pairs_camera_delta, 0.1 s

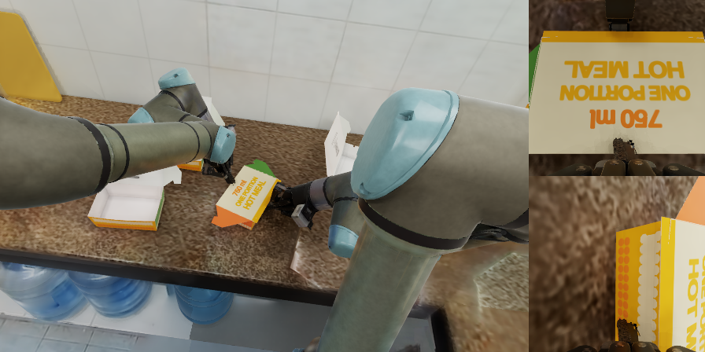R 15 84 924, -70 21 68, -58 -73 -37, 0. L -100 10 921, 35 75 56, -42 66 -62, 1. Camera 772, 9 -66 -75

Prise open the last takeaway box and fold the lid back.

R: position x=+0 y=+0 z=+0 | L: position x=+0 y=+2 z=+2 rotation rx=-0.1 ry=-0.1 rz=+0.0 grip=-1
